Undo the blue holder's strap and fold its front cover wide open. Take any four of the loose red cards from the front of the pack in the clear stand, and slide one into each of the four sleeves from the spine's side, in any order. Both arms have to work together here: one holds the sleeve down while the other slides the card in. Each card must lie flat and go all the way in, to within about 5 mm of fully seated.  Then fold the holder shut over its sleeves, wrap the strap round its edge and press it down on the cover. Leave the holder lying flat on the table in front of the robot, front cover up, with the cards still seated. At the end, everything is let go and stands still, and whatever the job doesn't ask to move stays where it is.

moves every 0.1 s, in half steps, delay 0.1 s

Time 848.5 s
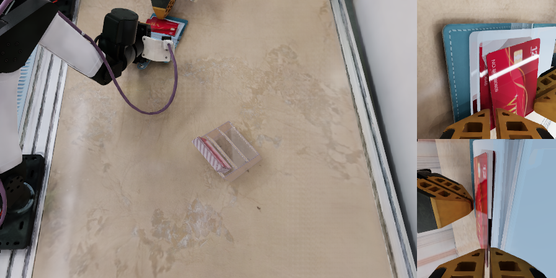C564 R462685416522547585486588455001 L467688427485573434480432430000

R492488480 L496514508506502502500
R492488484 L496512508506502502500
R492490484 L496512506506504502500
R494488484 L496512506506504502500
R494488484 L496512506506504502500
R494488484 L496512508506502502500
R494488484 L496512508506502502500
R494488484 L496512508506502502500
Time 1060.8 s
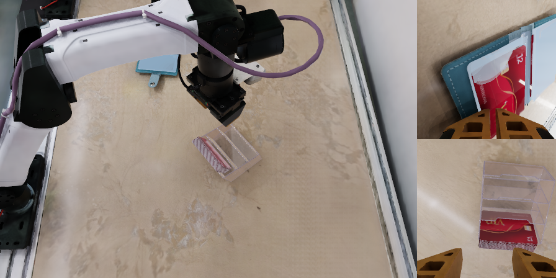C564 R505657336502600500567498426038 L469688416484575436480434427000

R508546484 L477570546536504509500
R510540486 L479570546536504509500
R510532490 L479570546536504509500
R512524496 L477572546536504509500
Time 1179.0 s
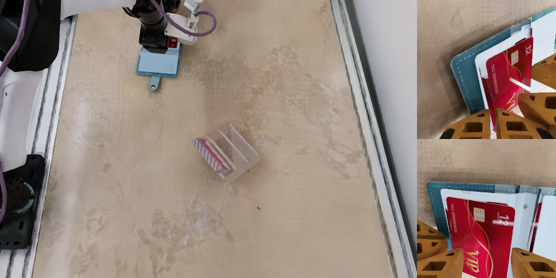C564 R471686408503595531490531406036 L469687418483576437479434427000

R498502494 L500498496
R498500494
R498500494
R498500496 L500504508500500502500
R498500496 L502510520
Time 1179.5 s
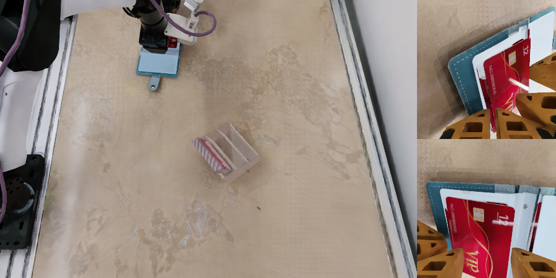C564 R471686408502595531490531405036 L469687418483575436479434428000

R498500496 L506518520502502500500
R498500496 L508524516502502498500
R498500496 L502526508
L500526506
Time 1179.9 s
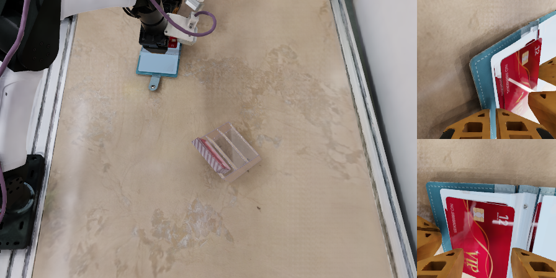C564 R471686408502595531490531405036 L470689420483575436480433428000

L500522506
L500526506
L500530506
L500530506
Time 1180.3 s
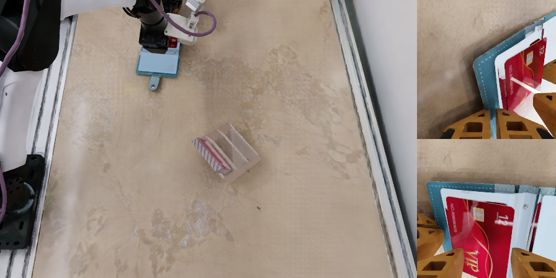C564 R471686408502595531490531405036 L470690420483575436479433428000

L498526506
L496516504502500500500
L496510500500500500500
L496510500
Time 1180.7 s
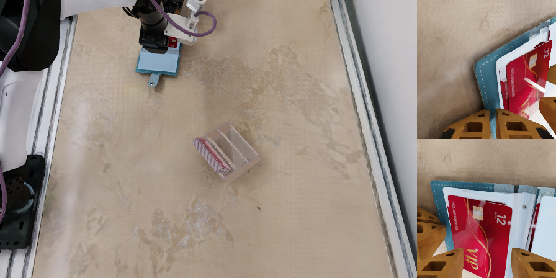C564 R471686408502595531490531405036 L470691420483575436479433428000

L496510500
L496510500
L496510500
L496510500
L496510500
L496510500
L496510500
L496510500
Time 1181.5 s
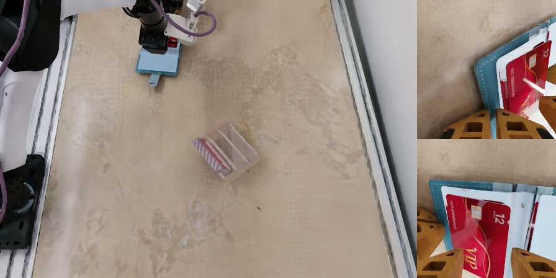C564 R471686408502595531490531405036 L470691420483574435480433429000

L496510502
L498508502
L496508502
R502500502498500500500 L496510502
R502502502494502500500 L496508502
R502502506494502500500 L496508502
R508498512494502498500 L496508500
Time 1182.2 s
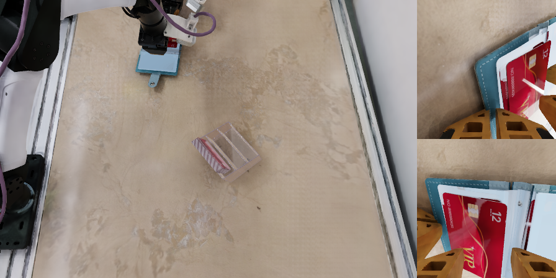C564 R470686407501596530490529405036 L470691420483573434480432429000

R508500514494502498500 L496510500
R508500514492502498500 L496508502
R504502510494502498500 L498508502
R502504508 L498508502
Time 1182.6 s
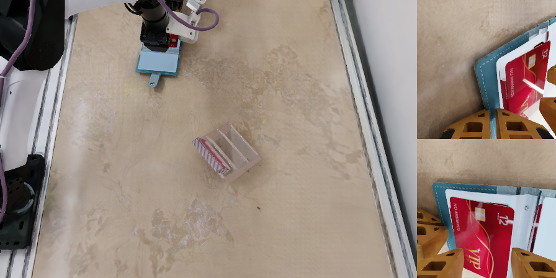C564 R472686409501596528490528405036 L470691420483573434480432429000

R500502506498500498500 L496508502
R502498510500500496500 L496510502
R502498510 L496508502
R502500510 L496508500
R502500510 L496508502
R502498510 L496510502
R502500510 L496510502
R502500510 L496508500
R502500510 L496508502
R502498510 L498508502
R502498510 L498508502
R504498510 L496508502
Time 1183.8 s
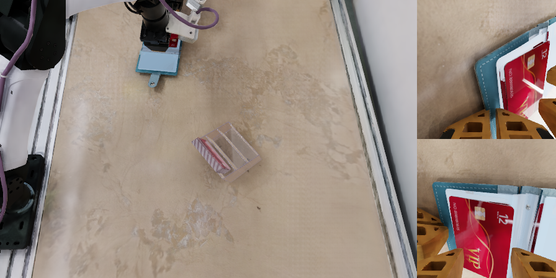C564 R471686409501596527490527404036 L470691420483573434480432429000

R506498508 L496510502
R506498508 L496508502
R506500508 L496508500
R506498508 L496508500
R506498508 L496510502
R506498508 L498510502
R506498508 L498508502
R506498508 L496508502
R504500508 L498508502
R502502506 L496510502
R502504504 L496508502
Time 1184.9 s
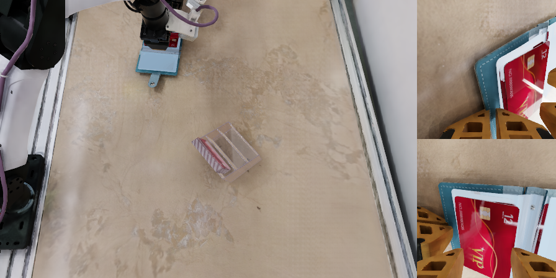C564 R472685410502596528490528404036 L470691420483573434480432429000

R502504502 L496508502
R502502502 L496510502
L496510500
L496508502
R502504494496500500500 L496508502
R502504488492498500500 L498508502
R498504484488498500500 L496508500
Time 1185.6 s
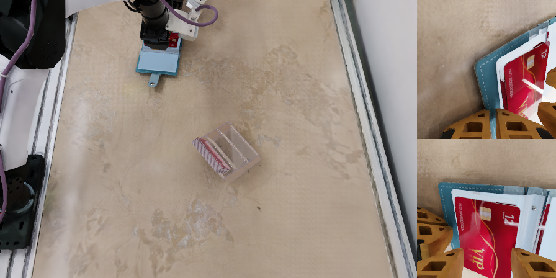C564 R472685410502596527490527404036 L470691420483573434480432429000

R496506480488498502500 L496508502
R494510480488498502500 L496510502
R492516480490498502500 L498510502
R496516490494498502500 L496508502
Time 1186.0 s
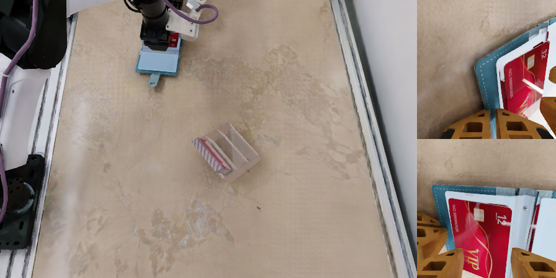C564 R472686408503597523490524403036 L470691420483573434480432429000

R498516496498498500500 L496508502
R496514500496500502500 L496510502
R494508502 L496508502
R496506506 L496508502
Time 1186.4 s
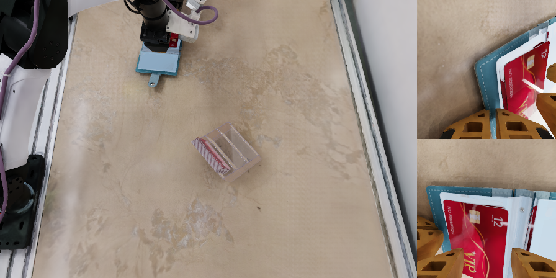C564 R472687408503597522490523403036 L470691420483573434480432429000

R496502508 L496508502
R498502508 L496508500
R500502510 L496510500
R498500508 L496508502
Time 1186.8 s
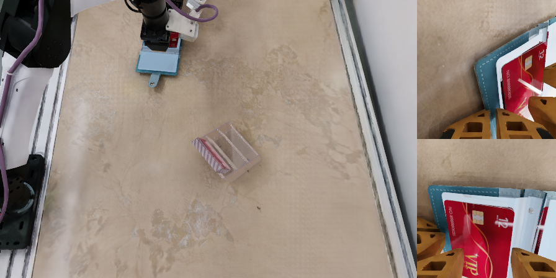C564 R472687409502598521490521403036 L470691420483573434480432429000

R498500508 L498508502
R498498508 L498508502
R500496512506500502500 L496508502
R500496512506498500500 L496508502
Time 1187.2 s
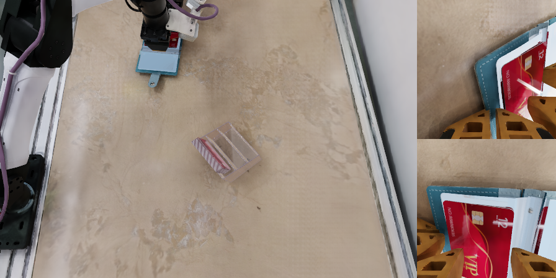C564 R472687409502598520490520403036 L470691420483573434480432429000

R500496512 L496510502
R498496510 L496510502
R498496510 L496508502
R498496510 L496508502
R498496510 L496510502
R498496510 L496510502
R498496510 L496508502
R498496508 L496510502
R498496508 L496508500
R500496508 L496508500
R500496508 L496510502
R500496508 L498510502
R500496508 L498508502
R500496508 L496508502
R500496508 L496510502
R500496508 L498508502
R500496508 L496508502
R500496508 L498508502
R500496506 L496508502
R500496506 L498508502
R500498506 L496508502
R500496506 L496508502
R500496506 L496510502
R500498506 L496508502
R502494504 L496508500
R504490502506498498500 L496508502
R502488500506498500500 L496508502
R500488496506498500500 L496508502
R500478492508498500500 L496510502
R498470490512498500500 L496508502
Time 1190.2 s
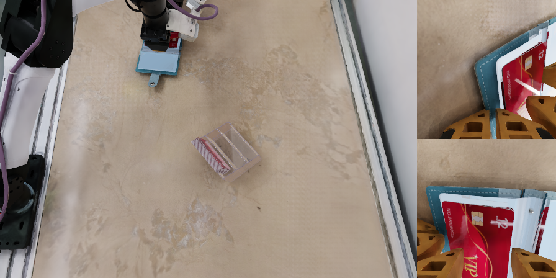C564 R472688409502598520490520403036 L470691420483573434480432429000

R500462482512498500500 L496508502
R500454476512498502500 L496508502
R507452460524498500494 L496508502
R515452444536500497494 L496510502
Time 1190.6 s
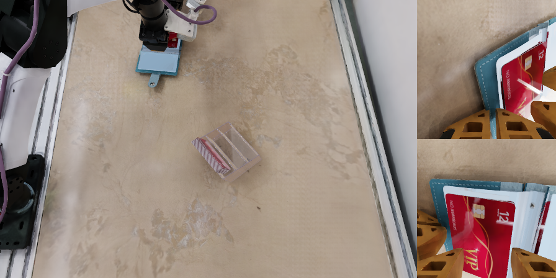C564 R470686409501597525491525404034 L470691420483573434480432429000

R525456426546502495493 L496510502
R539456431554502491500 L496508502
R541458445556498487495 L496510502
R535462457554496487500 L496508502
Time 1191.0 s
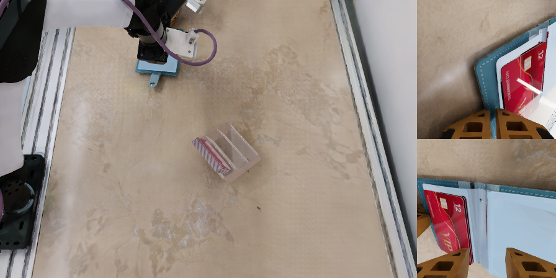C564 R472684397501590543488543410026 L470691420483573434480432429000

R529462471548494487500 L496508502
R522462476542494489500 L496508502
R518462478536494489500 L496510502
R514464478530496491500 L496510502
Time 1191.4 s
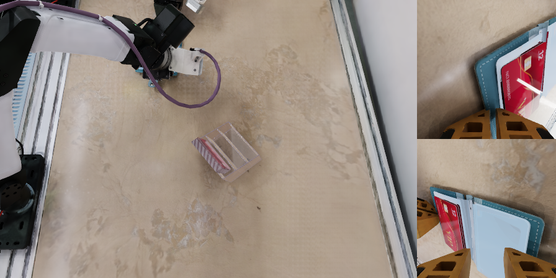C564 R475683391504579561489561421024 L470691420483573434480432429000

R512468476524496490500 L496510502
R510470476522496492500 L496508502
R510472476520498492500 L496508502
R508474476516498494500 L496508502
